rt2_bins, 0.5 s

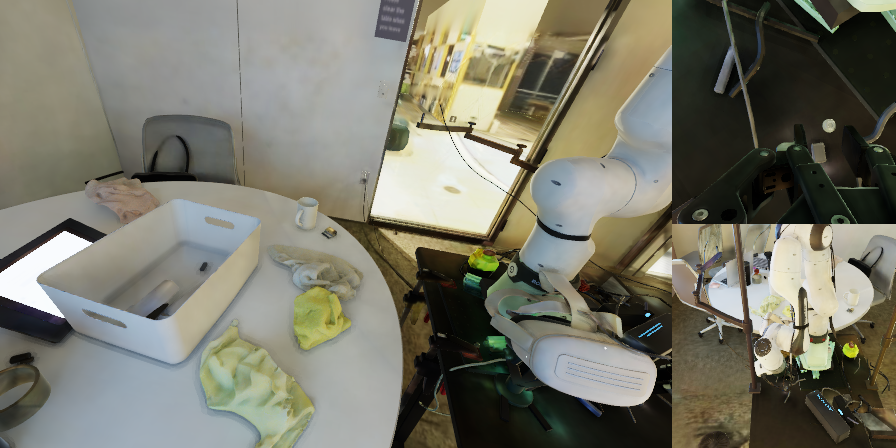R -210 153 131, 37 -25 -90, -57 -82 0, 33. Camera 454 548 594, 5 -85 -53, -98 -15 14

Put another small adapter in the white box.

0 127 129 121 128 128 130 158
